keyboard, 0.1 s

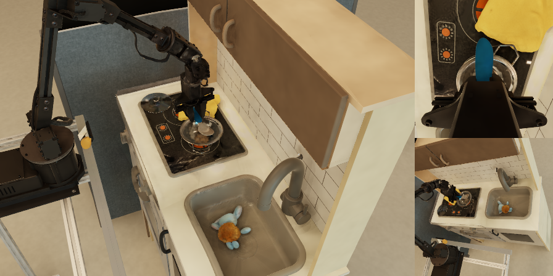R -31 635 714, 2 100 1, 87 -3 49, 19. Camera 775, 0 71 71, 100 0 0

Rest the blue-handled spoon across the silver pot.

> d2 f3 x19
